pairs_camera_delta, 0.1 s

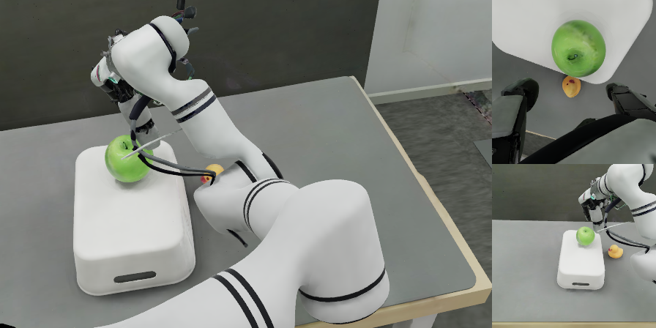R -176 -66 1006, 28 69 66, -47 -51 72, 81, tips 27 15 156, 24 124 165, 3 66 88, -17 69 82, -37 70 77. Camera 861, 0 -70 -71

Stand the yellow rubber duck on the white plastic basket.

position x=+28 y=+3 z=+16 rotation rx=-0.4 ry=-0.4 rz=+5.3 grip=-12 thumb thumb_x=-1 thumb_y=+4 thumb_z=+1 index index_x=-1 index_y=-4 index_z=+0
